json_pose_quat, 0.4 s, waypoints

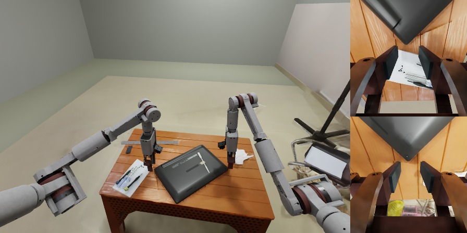R 640 -256 47, -2 -14 -99, 98 -19 0, 35. L 620 107 48, 0 0 -100, -99 17 0, 36. Base. Camera 109 -1 655, 83 0 -55, 1 -100 1
{"right": {"position": [0.640, -0.256, 0.047], "rotation": [0.047, 0.770, 0.634, -0.054], "gripper": 0.035}, "left": {"position": [0.620, 0.107, 0.048], "rotation": [0.000, 0.645, -0.764, 0.002], "gripper": 0.036}, "base": [0.000, 0.000, 0.000]}

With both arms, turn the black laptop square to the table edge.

{"right": {"position": [0.639, -0.259, 0.045], "rotation": [0.049, 0.760, 0.645, -0.058], "gripper": 0.036}, "left": {"rotation": [0.000, 0.649, -0.761, 0.006]}, "base": [0.000, 0.000, -0.002]}
